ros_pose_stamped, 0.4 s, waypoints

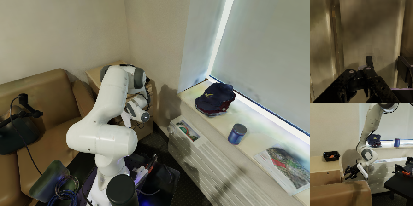R 565 297 -123, 41 74 -54, 28 46 84, 41. Camera -252 -319 938, 66 29 -70, 40 -92 0
pose: {position: {x: 0.5651, y: 0.2966, z: -0.1232}, orientation: {x: 0.229, y: 0.846, z: 0.467, w: 0.117}}
gripper: {position: 0.0406}

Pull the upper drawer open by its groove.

pose: {position: {x: 0.5132, y: 0.2063, z: -0.1406}, orientation: {x: 0.231, y: 0.856, z: 0.448, w: 0.119}}
gripper: {position: 0.0400}
